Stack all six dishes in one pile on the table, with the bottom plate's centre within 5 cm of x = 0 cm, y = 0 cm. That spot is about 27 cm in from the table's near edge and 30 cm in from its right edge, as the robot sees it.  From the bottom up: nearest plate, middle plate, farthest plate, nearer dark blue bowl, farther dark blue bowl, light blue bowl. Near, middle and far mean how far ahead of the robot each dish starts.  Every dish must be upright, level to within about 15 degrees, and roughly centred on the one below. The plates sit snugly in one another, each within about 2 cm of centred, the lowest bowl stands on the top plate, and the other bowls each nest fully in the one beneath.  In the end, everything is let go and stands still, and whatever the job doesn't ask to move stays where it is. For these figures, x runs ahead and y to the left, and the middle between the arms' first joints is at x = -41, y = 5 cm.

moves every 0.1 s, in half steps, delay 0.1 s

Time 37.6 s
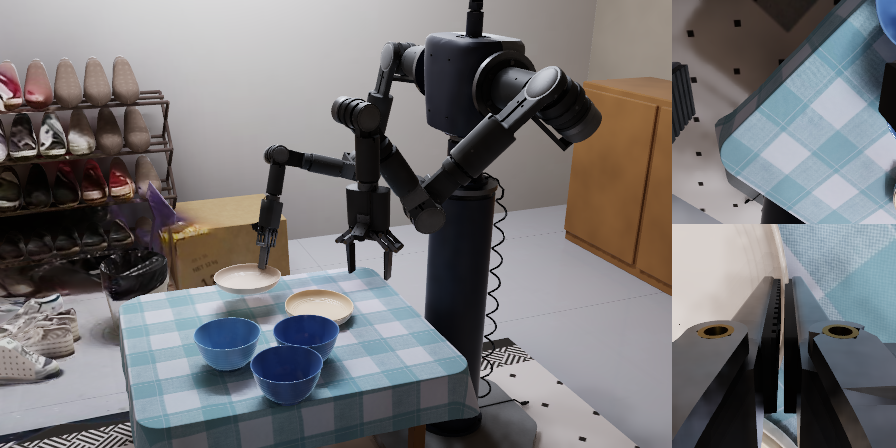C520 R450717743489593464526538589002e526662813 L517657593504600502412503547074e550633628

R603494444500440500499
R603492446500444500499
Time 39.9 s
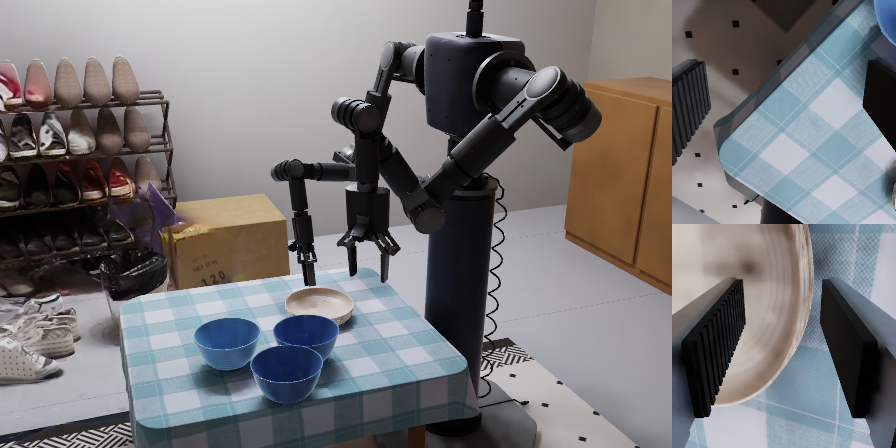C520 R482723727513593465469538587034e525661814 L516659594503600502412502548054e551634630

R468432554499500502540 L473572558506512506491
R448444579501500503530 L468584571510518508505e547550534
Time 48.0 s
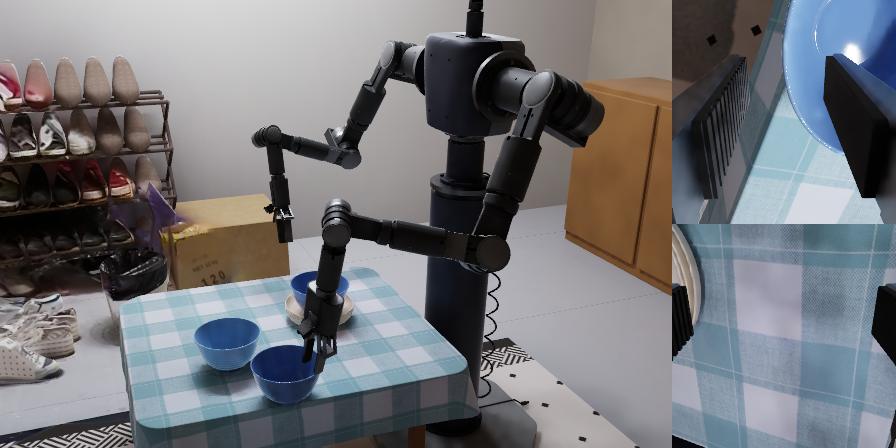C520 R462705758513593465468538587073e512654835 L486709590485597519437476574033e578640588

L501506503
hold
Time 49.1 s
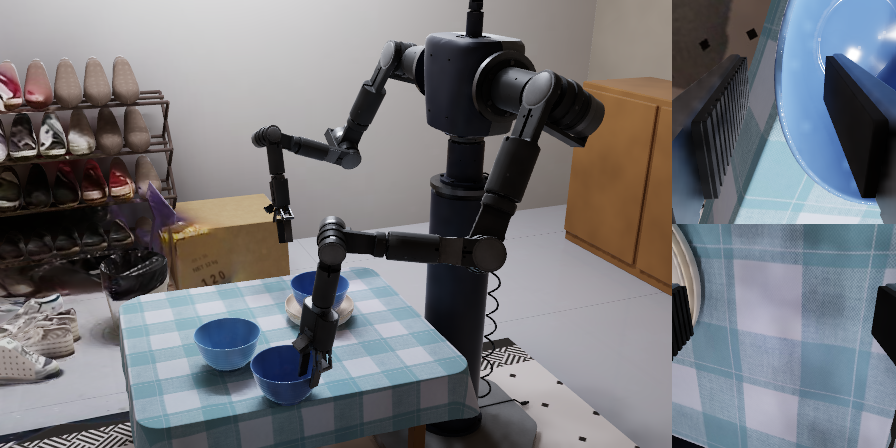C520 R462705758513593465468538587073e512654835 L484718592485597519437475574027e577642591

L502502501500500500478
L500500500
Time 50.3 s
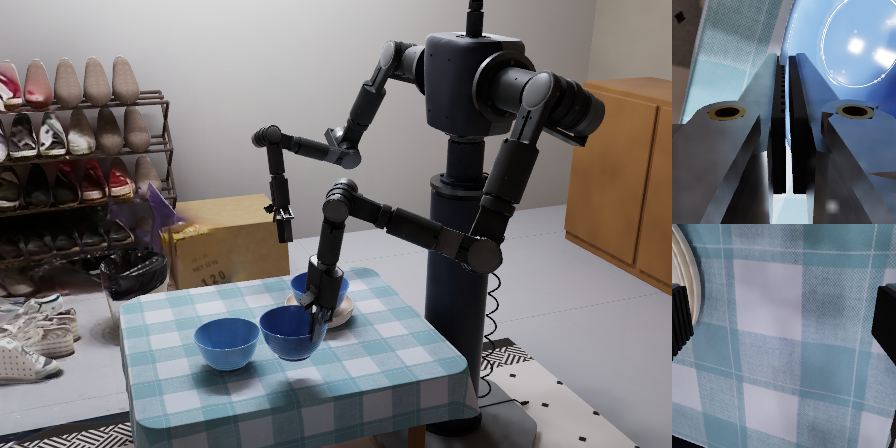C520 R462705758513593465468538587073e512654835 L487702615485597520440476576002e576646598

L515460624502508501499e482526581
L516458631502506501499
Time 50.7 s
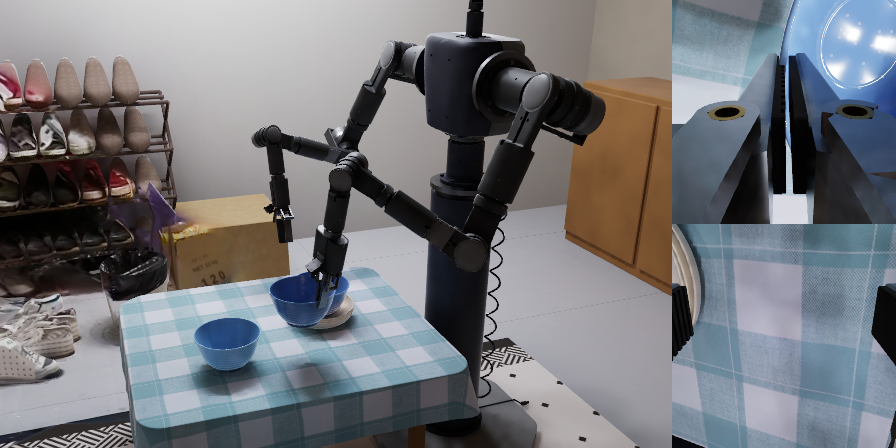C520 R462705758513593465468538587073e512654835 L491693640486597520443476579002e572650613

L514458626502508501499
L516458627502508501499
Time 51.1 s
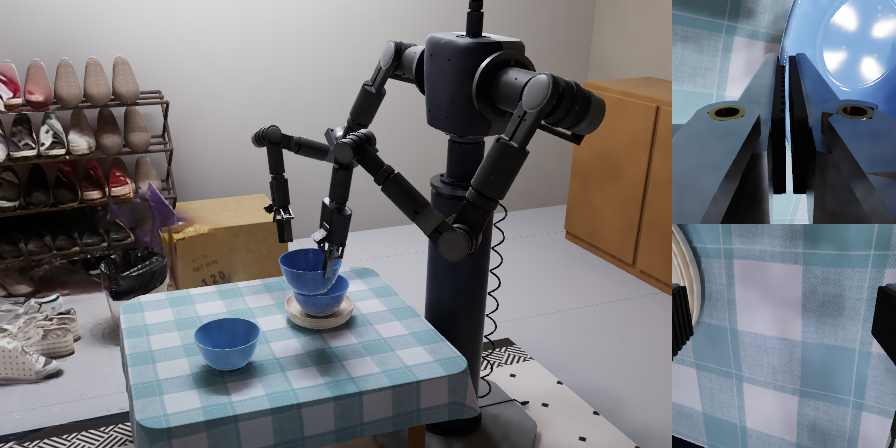C520 R462705758513593465468538587073e512654835 L494685666487597521447476581002e566650627

L515500612502508501499e484492526
L512538590500508500499
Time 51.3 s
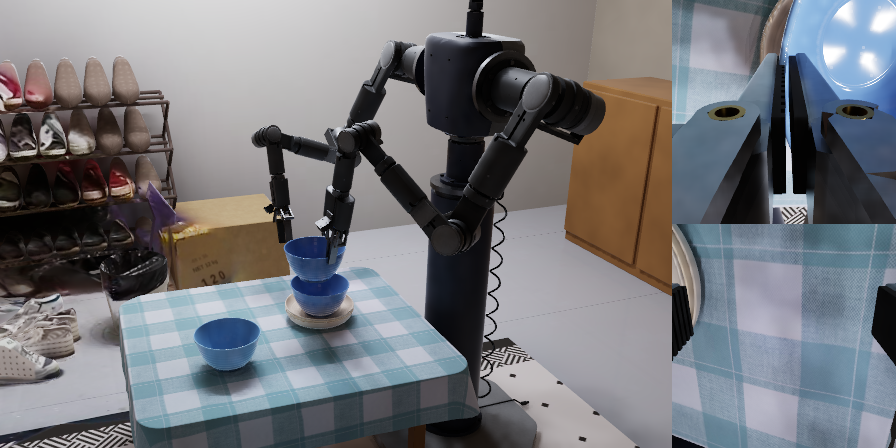C520 R462705758513593465468538587073e512654835 L496682679488597521449475582002e564649632

L510552548
L508552518
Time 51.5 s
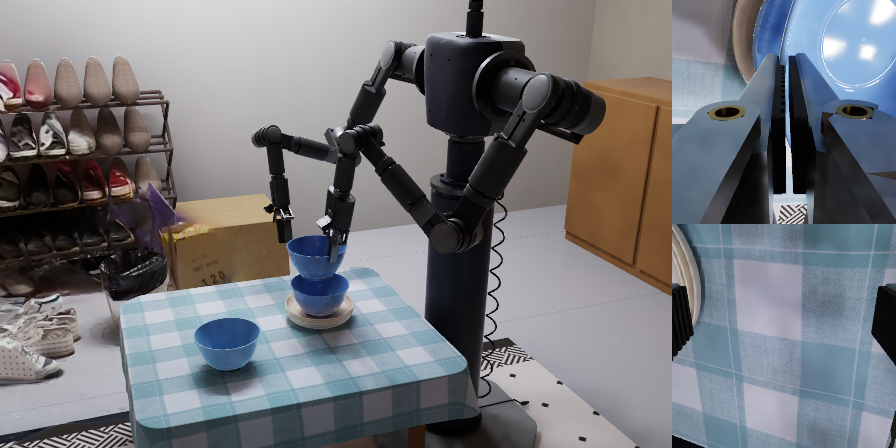C520 R462705758513593465468538587073e512654835 L497688688488597522451475584002e565650634

L505530504e506502479
L504510499e497496480
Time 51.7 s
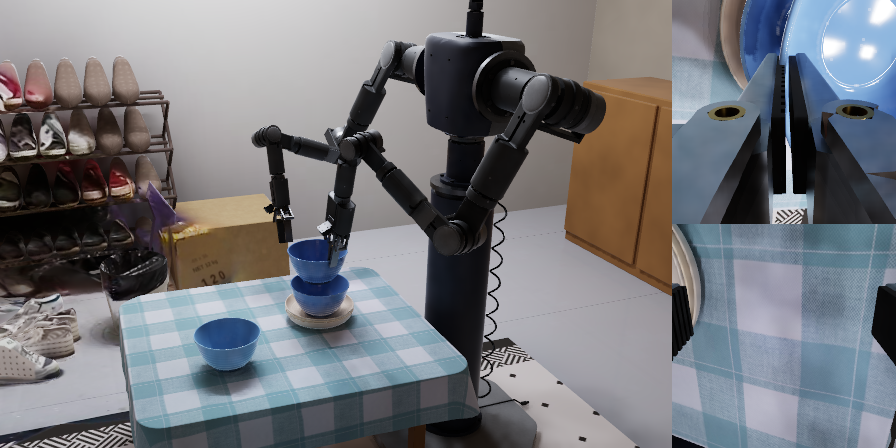C520 R462705758513593465468538587073e512654835 L498691689488597522451475583002e566651634

L498500493
hold
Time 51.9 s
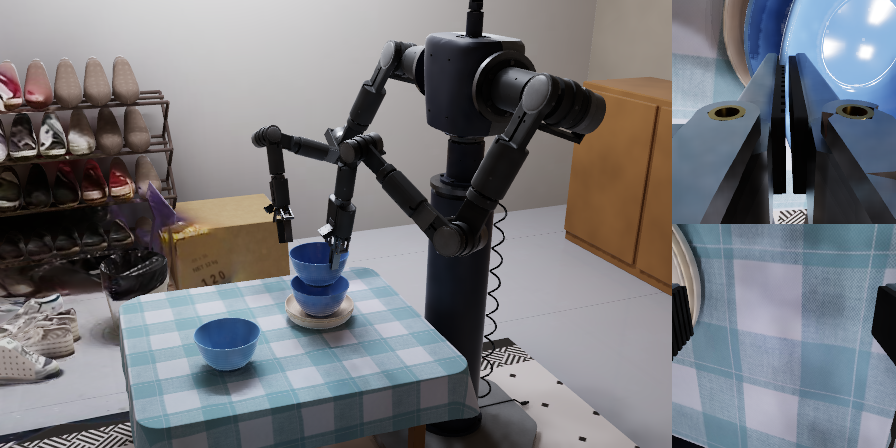C520 R462705758513593465468538587073e512654835 L498692689489597522451475584002e566650633

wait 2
L499522497
L499544497
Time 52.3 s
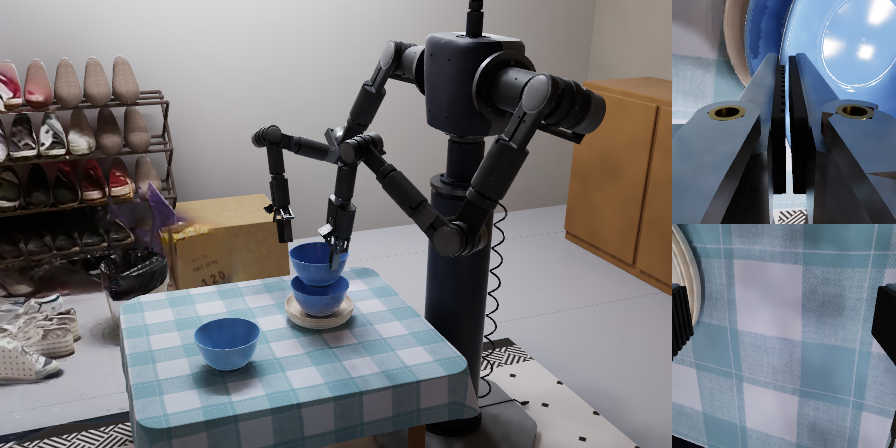C520 R462705758513593465468538587073e512654835 L498692689488597522451475583002e566651632

L505562498
L505572498
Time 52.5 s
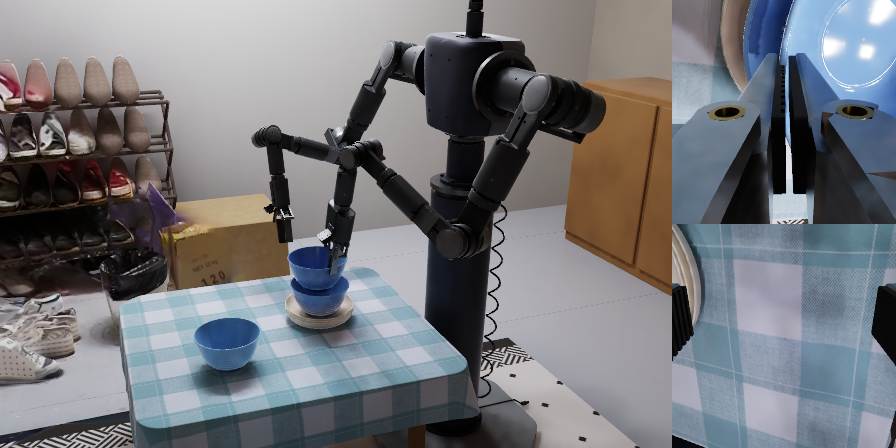C520 R462705758513593465468538587073e512654835 L497697689488597522451475583002e568652631

L505556498
L506538496
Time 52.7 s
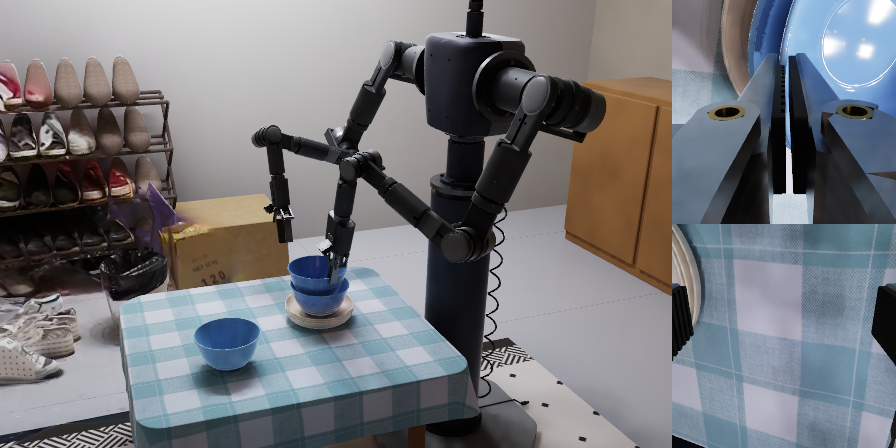C520 R462705758513593465468538587073e512654835 L497704689488597522451475583002e571653631

L503518499500502500534
L503508499498500499534
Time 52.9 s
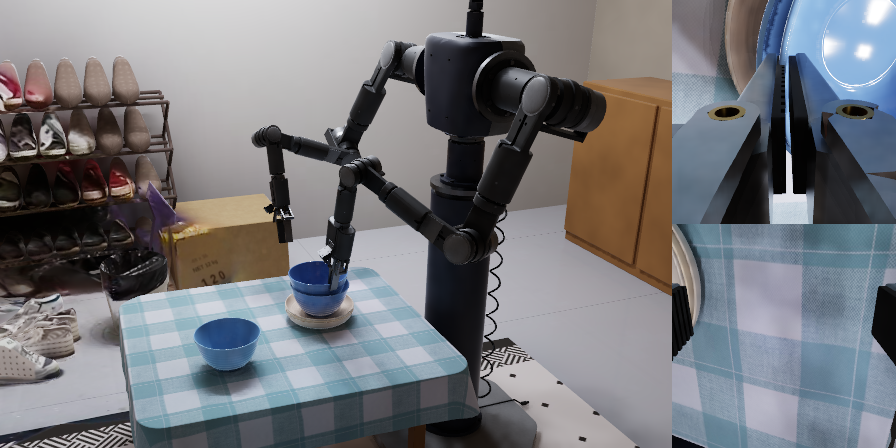C520 R462705758513593465468538587073e512654835 L497707688488597522451475583005e572654630

L500502500500500500527
L502500501500500500508e496498492
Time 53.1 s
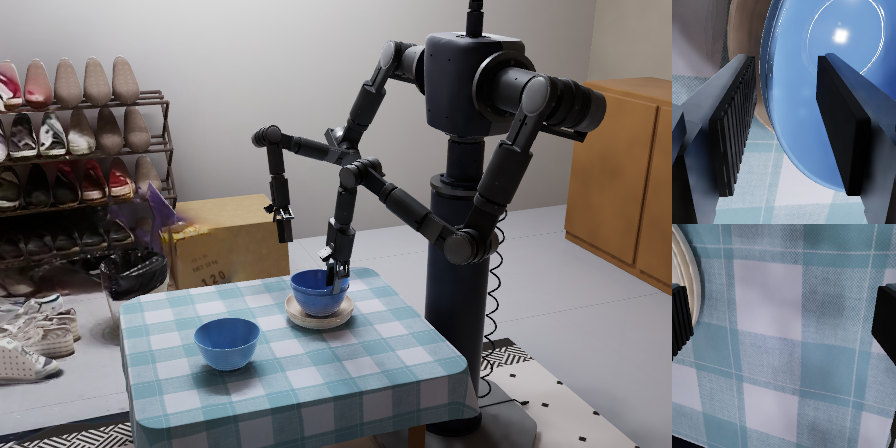C520 R462705758513593465468538587073e512654835 L497708688488597522451475584033e572654630

hold
hold
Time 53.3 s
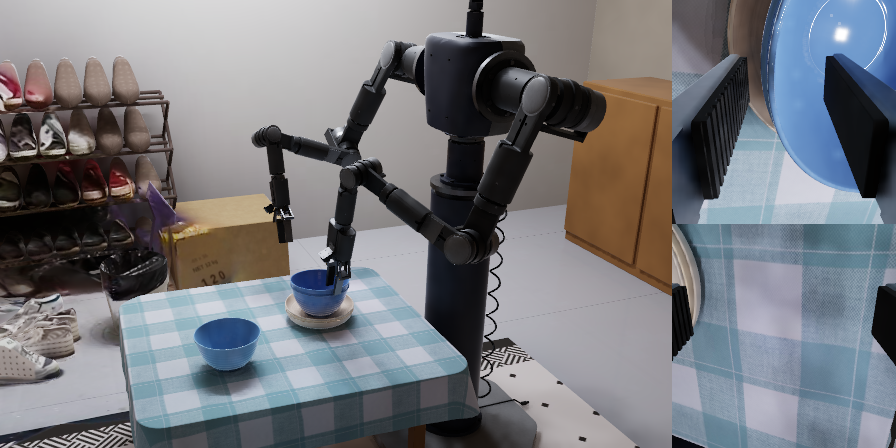C520 R462705758513593465468538587073e512654835 L498708688488597522451476584033e572654630

hold
hold
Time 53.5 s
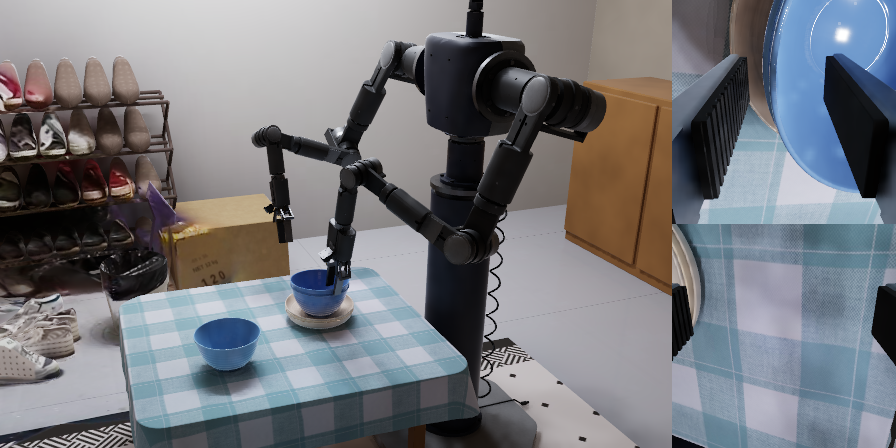C520 R462705758513593465468538587073e512654835 L498708688488597521451476584033e572654629

L502478494
L504456489
L476452461500492500500
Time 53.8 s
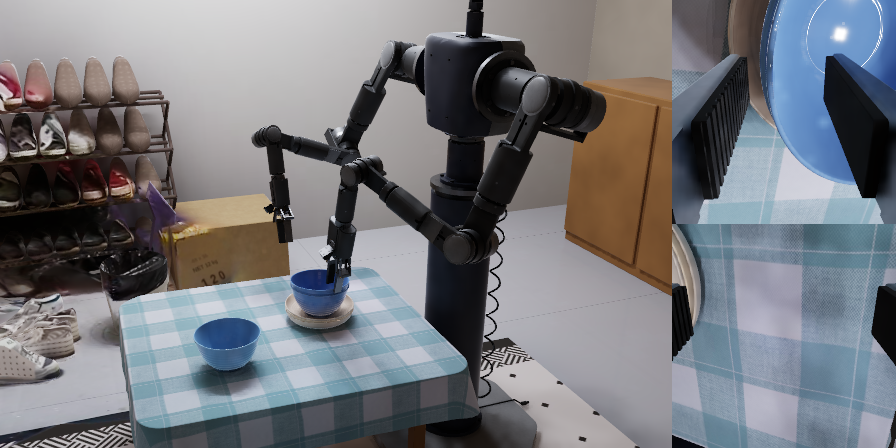C520 R462705758513593465468538587073e512654835 L498705688488597522451475584033e571653629

L452454434500482500500
L427476414501466503500
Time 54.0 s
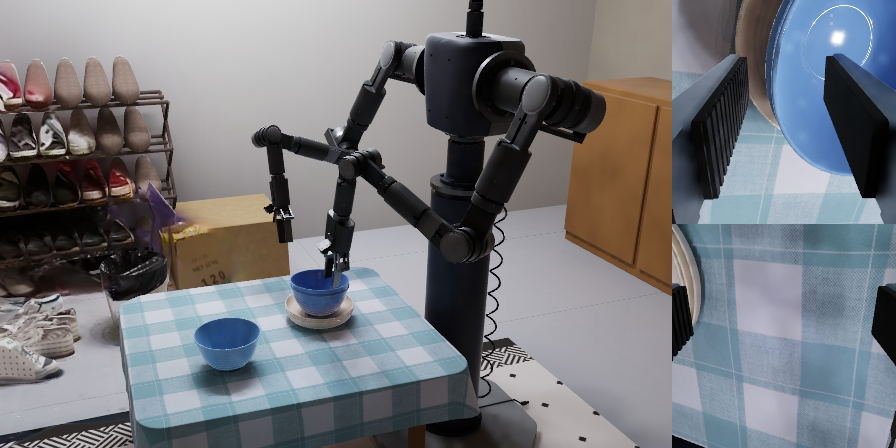C520 R462705758513593465468538587073e512654835 L494699681487597521446475581033e568651627

L411500404499456502500
L411510400500450500500
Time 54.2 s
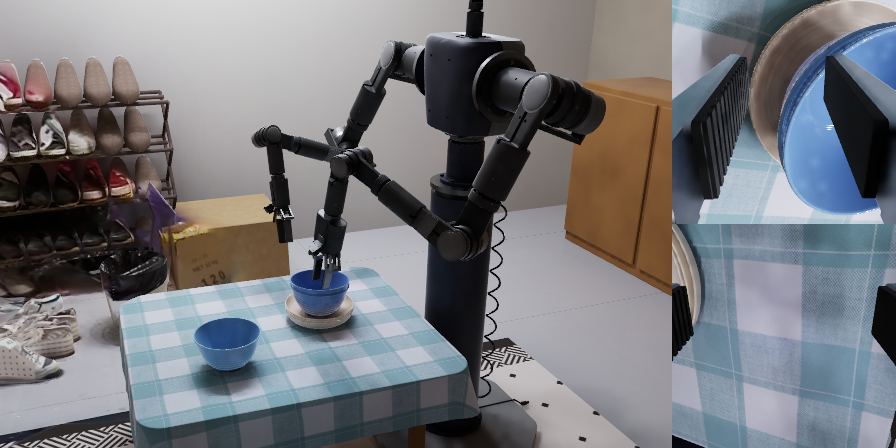C520 R462705758513593465468538587073e512654835 L488699674485597519437475573033e567650625

L411510400500446500500e473472475
L413510400500448500500e466466475
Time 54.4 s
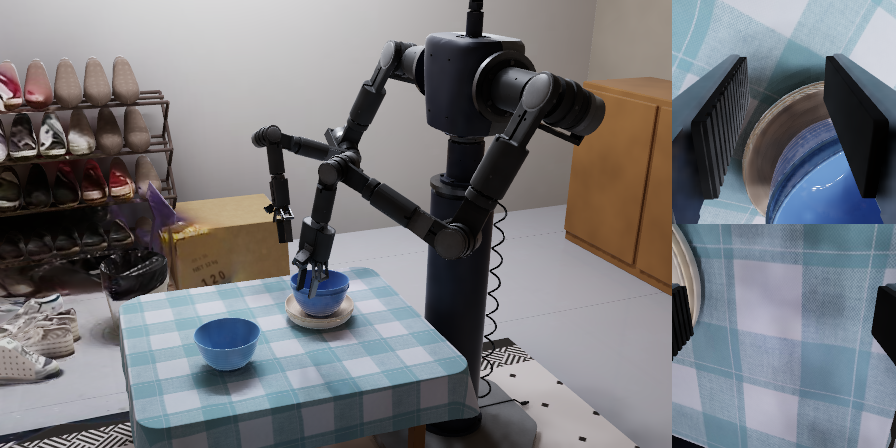C520 R462705758513593465468538587073e512654835 L476700661480597515420475555033e563647623

L411510398498452499500
L417524413498454499500
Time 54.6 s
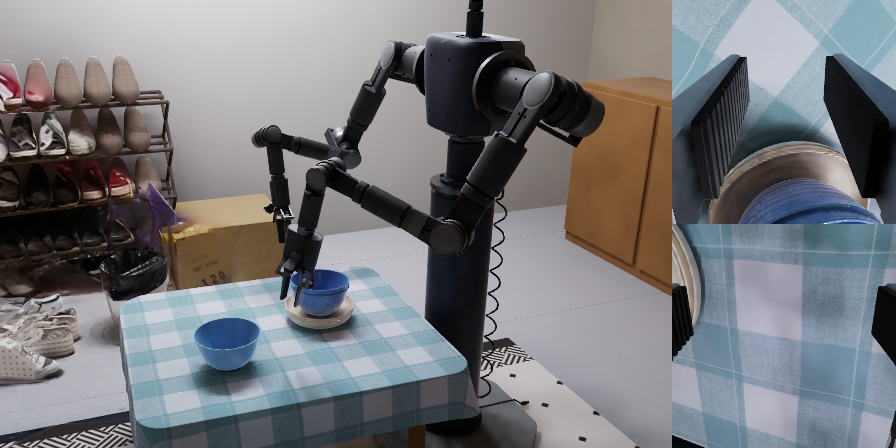C520 R462705758513593465468538587073e512654835 L469702652479597512413476543033e561644621

L425536424498456499500
L453538460500472500500
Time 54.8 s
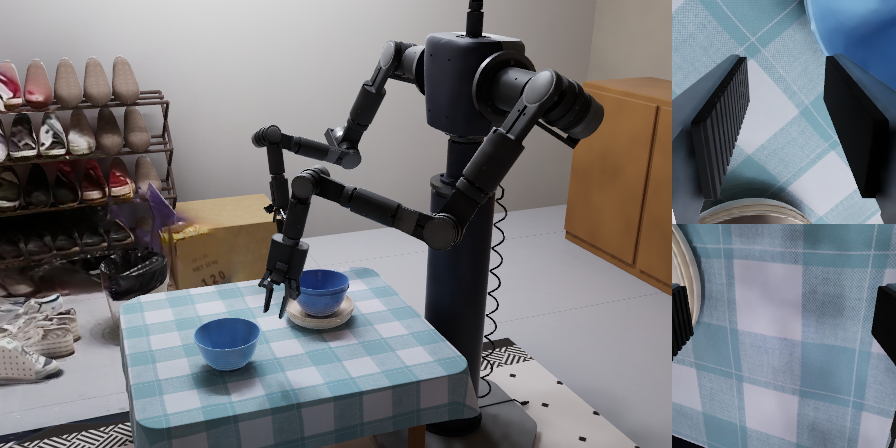C520 R462705758513593465468538587073e512654835 L458706641477597506406476523033e556640621

L478540486500486500500e486484491
L492524497501494498500e494490487
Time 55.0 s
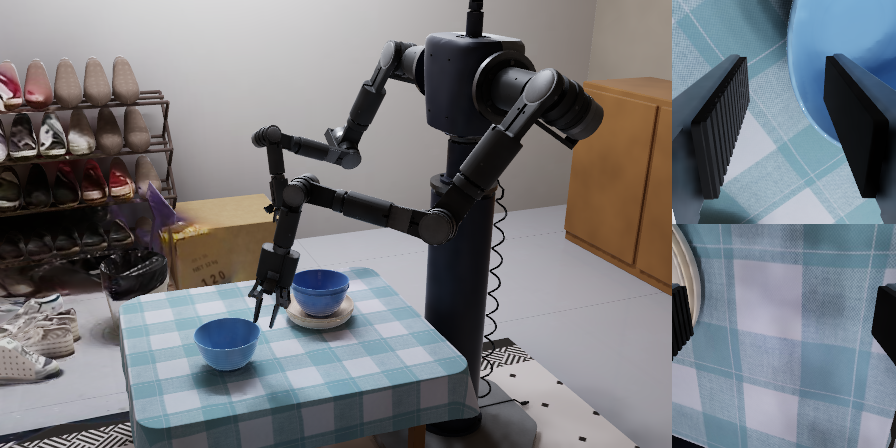C520 R462705758513593465468538587073e512654835 L455709640476597505405475518033e555639622

L500506494
hold
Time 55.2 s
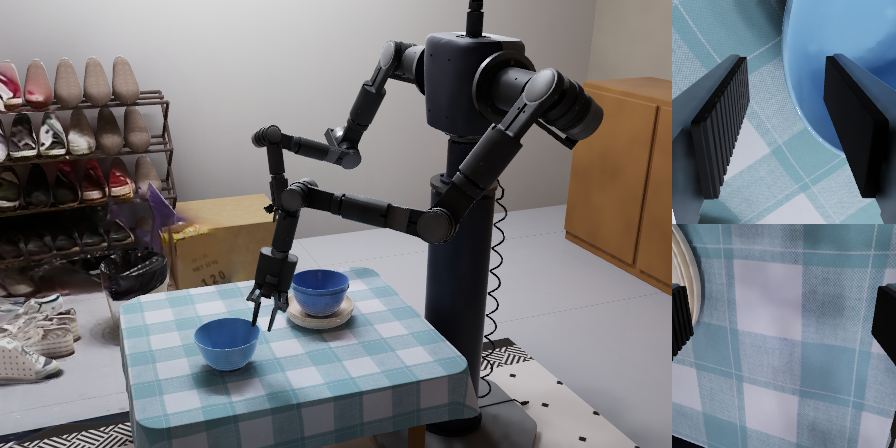C520 R462705758513593465468538587073e512654835 L454711640476597505404476517033e554638621

hold
hold
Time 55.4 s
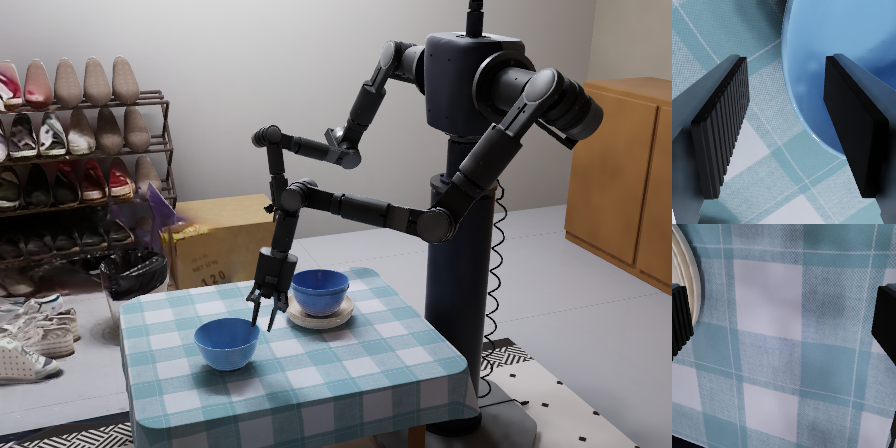C520 R462705758513593465468538587073e512654835 L454711640476597505404476517033e554637621

L495516492
L488534485
L491536488
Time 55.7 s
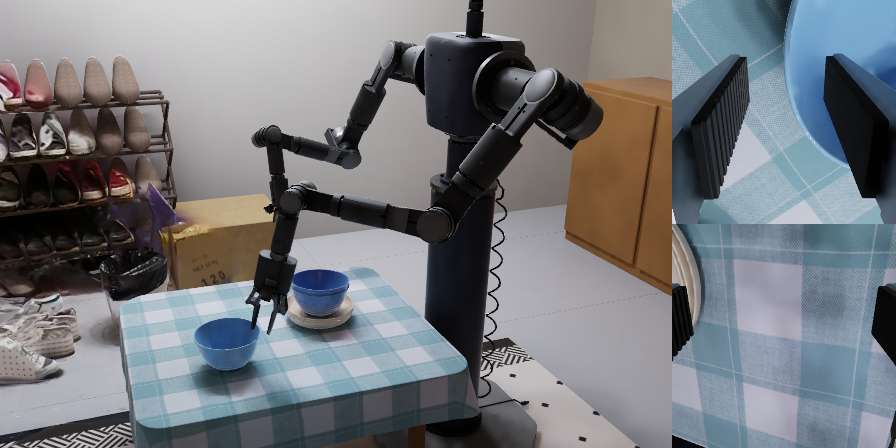C520 R462705758513593465468538587073e512654835 L453715638476597505404476517033e553637621

L494530498
L497518501500500500467e497492486
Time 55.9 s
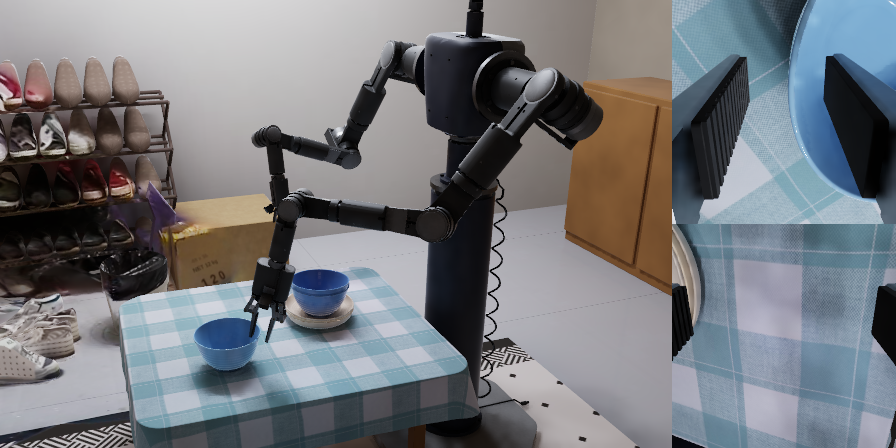C520 R462705758513593465468538587073e512654835 L453717637477597504404476517033e553637621

L499506502500500500467e497492480
L500502494498500499479
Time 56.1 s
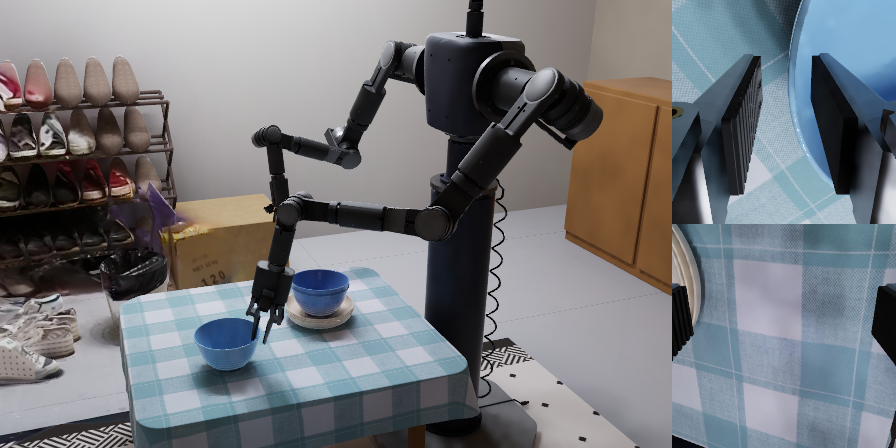C520 R462705758513593465468538587073e512654835 L452719638477597505404476517002e552636620

L499500496
hold
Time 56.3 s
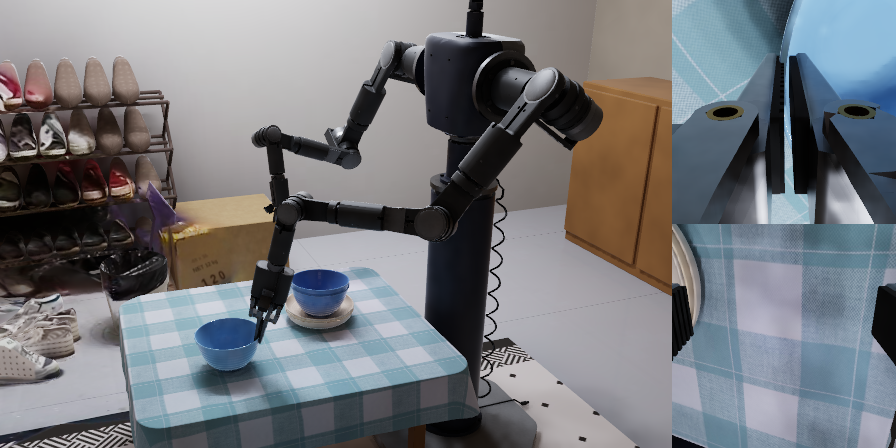C520 R462705758513593465468538587073e512654835 L452719638476597505404476517002e552635619

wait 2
L500478500500502500498
L501456503500504500498
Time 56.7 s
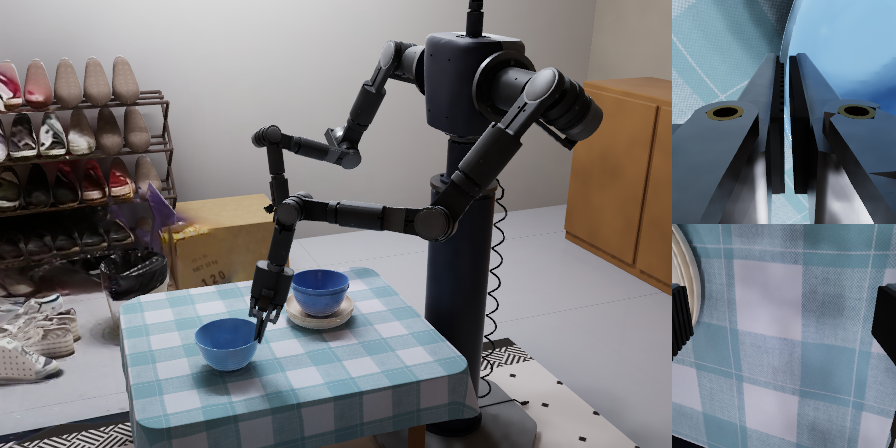C520 R462705758513593465468538587073e512654835 L452718638477597505404476517002e552635619

L510424514499514502498
L519402524499524502498
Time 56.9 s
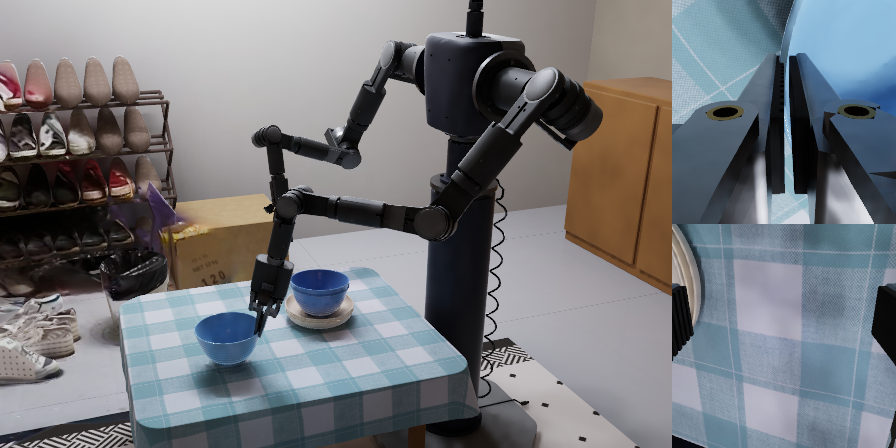C520 R462705758513593465468538587073e512654835 L453710639477597506405476521002e552635617

L538404548501532503498
L557416567501538503498
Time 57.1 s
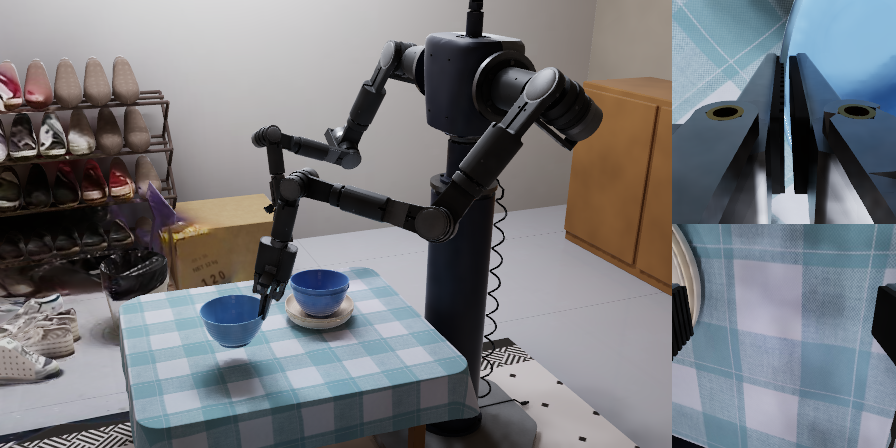C520 R462705758513593465468538587073e512654835 L456702642477597508407476529002e553635615

L568436582501540503498
L578454590499538502498e514514497
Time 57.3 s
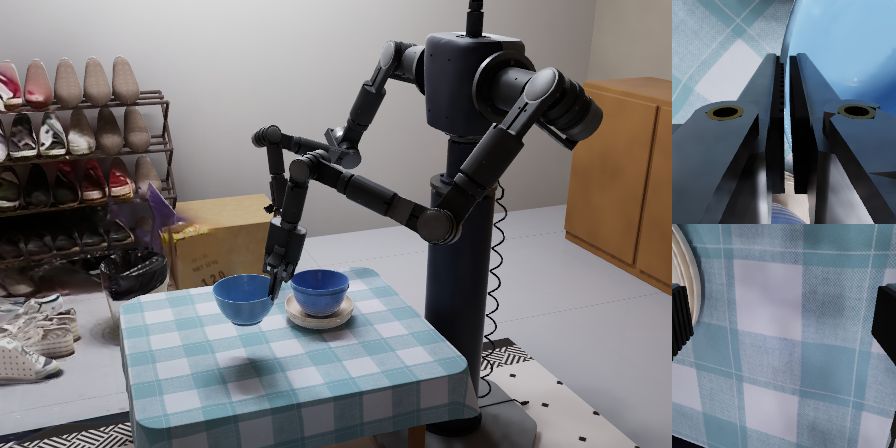C520 R462705758513593465468538587073e512654835 L463693650478597512413475542002e554636614

L581464593500538500498
L583466594500540500498
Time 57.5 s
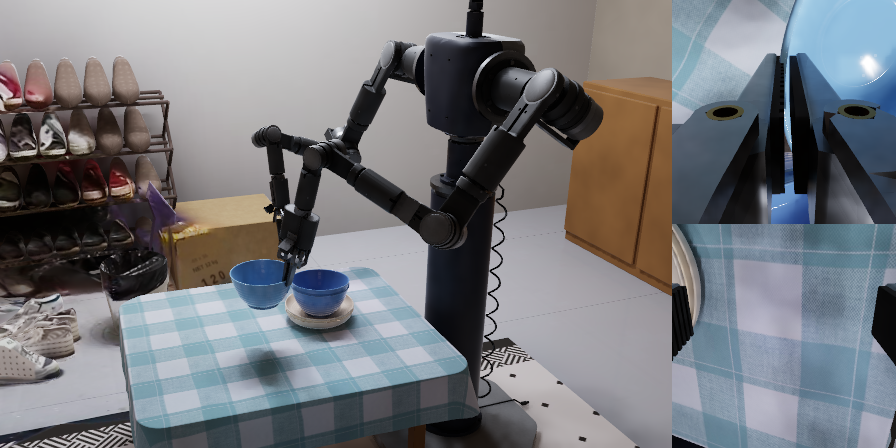C520 R462705758513593465468538587073e512654835 L471688660480597515420475555002e555637614

L582464596500536500498
L584466596500536500498
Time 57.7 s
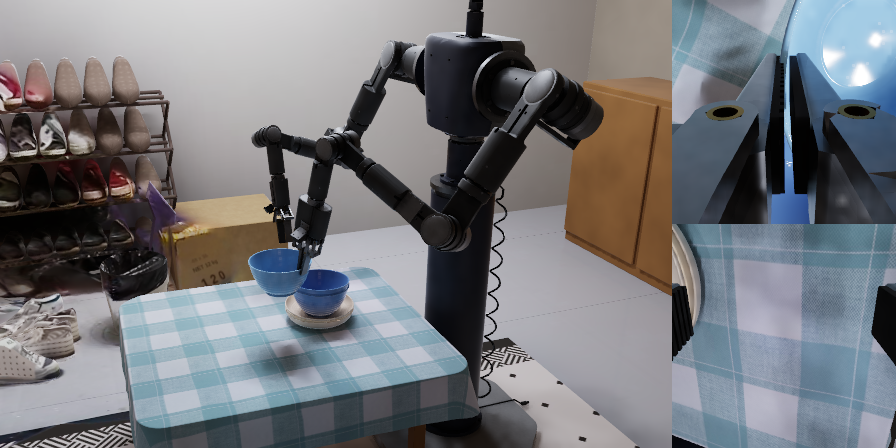C520 R462705758513593465468538587073e512654835 L480685669482597517428476565002e556638615

L576488591502536501498
L572512583502534501498e521532542
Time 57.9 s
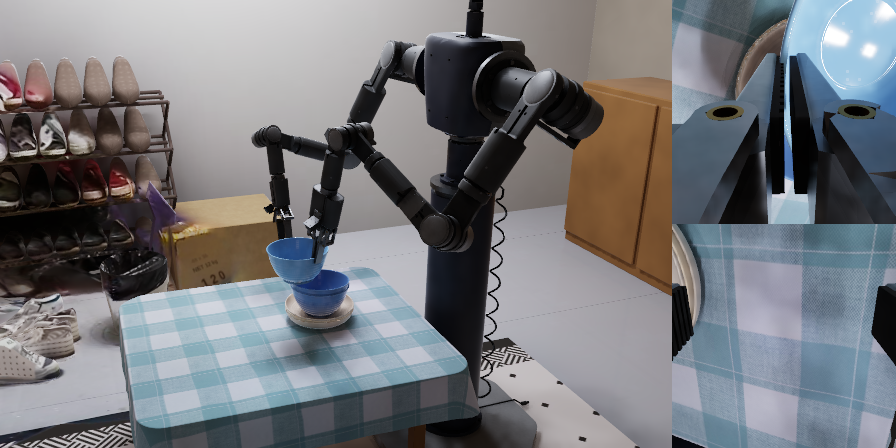C520 R462705758513593465468538587073e512654835 L489682678485597519438476574002e556640618

L547534551500524500498e526534533
L522546527503514499498
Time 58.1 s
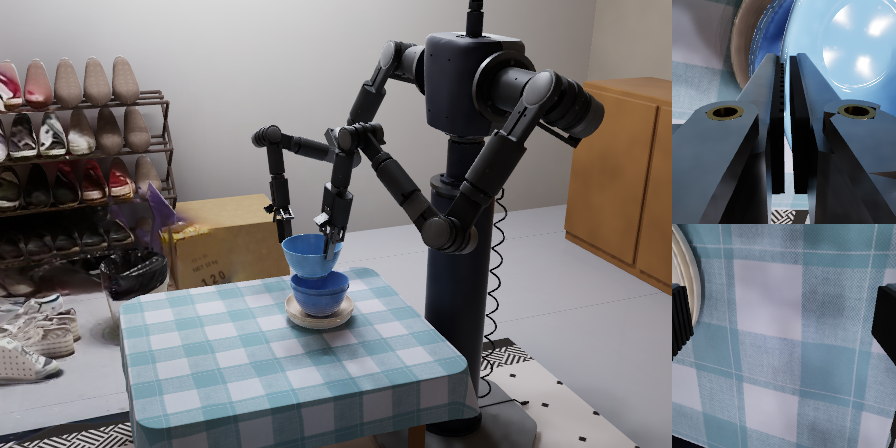C520 R462705758513593465468538587073e512654835 L497685687488597521449476582002e559643622

L508530507501506498498
L504510499
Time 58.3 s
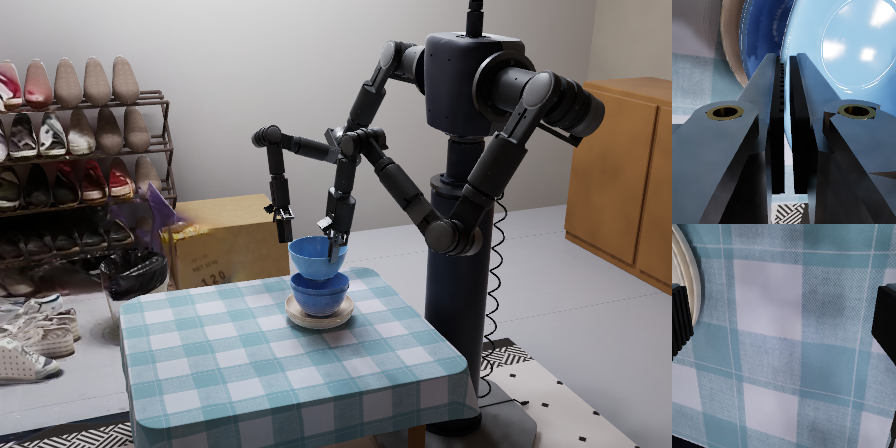C520 R462705758513593465468538587073e512654835 L498688688489597522451475583002e560645623

hold
hold
